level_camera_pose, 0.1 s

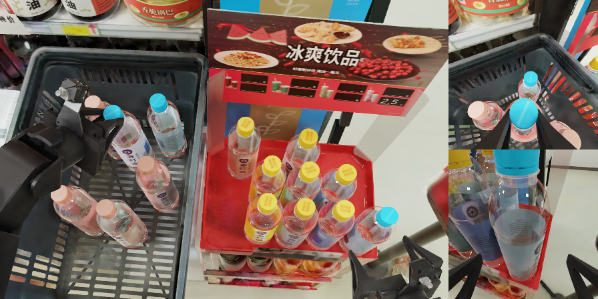R 271 759 138, -24 34 91, 97 1 25, 99. L -181 615 318, 46 53 71, 84 -2 -54, 28. Camera 870, 0 92 40, 100 0 0
R568690284476534591597501525099 L455654329546553571584498446028

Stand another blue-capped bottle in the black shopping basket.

L454661330545556570585497447000
